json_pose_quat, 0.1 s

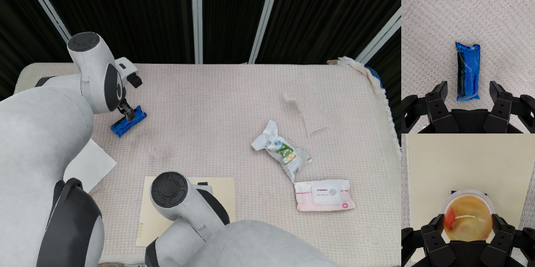R 323 42 54, 0 0 -100, -99 -14 1, 69. L 627 259 88, 0 0 -100, -68 -73 0, 62. Camera 237 -20 870, 38 2 -92, 6 -100 0
{"right": {"position": [0.323, 0.042, 0.054], "rotation": [0.003, 0.754, -0.657, 0.000], "gripper": 0.069}, "left": {"position": [0.627, 0.259, 0.088], "rotation": [0.001, -0.930, 0.367, 0.002], "gripper": 0.062}}

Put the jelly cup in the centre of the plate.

{"left": {"position": [0.627, 0.259, 0.086]}}
